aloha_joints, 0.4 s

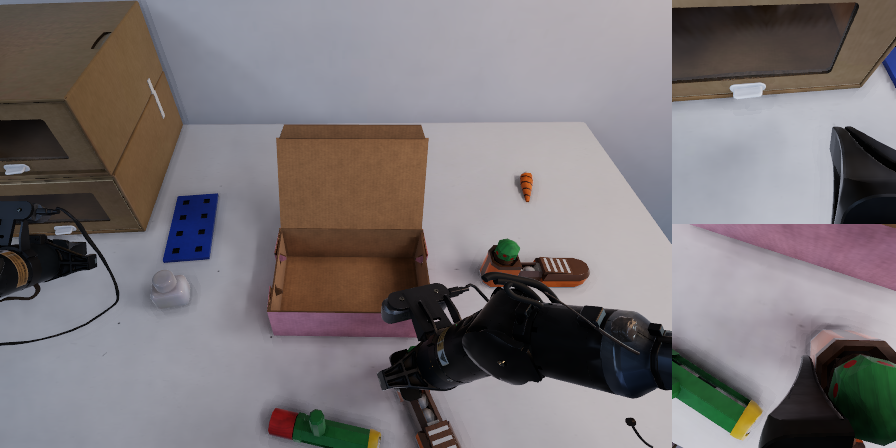R joints 47 86 -44 1 31 30, 209 -67 42, 20 22 -96, 32 -94 -15, 46. L joints 32 103 -52 86 -29 -60, 408 455 61, 75 -4 -65, -6 -100 0, 0. Camera 10 31 575, 65 1 -76, -1 -100 -1
[0.550, 1.806, -0.902, 1.508, -0.502, -1.045, 0.00, 0.813, 1.496, -0.768, 0.014, 0.533, 0.518, 0.46]

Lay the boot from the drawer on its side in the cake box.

[0.524, 1.684, -0.754, 1.462, -0.608, -0.933, 0.00, 0.809, 1.435, -0.822, 0.026, 0.645, 0.499, 0.33]
